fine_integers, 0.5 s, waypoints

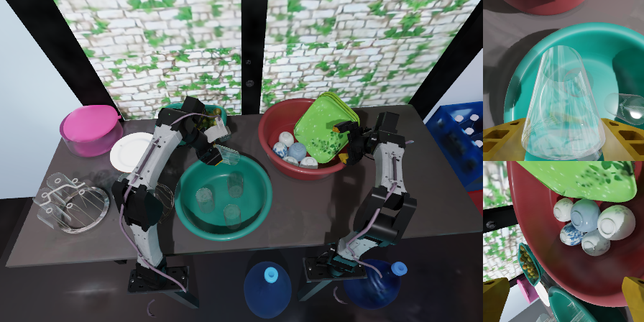R 382 -370 238, 64 39 -66, -61 -26 -75, 93. L 355 79 258, 10 -49 -87, -94 -32 7, 55. Camera -197 4 995, 57 -1 -82, -6 -100 -3
38242,-36978,23765,-19804,12429,-4673,9319,35521,7944,25798,22410,-15715,5350,5485

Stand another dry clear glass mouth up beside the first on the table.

37239,-28634,25043,-17361,12424,-2208,9400,36301,-1325,26708,18904,-13934,6045,1397
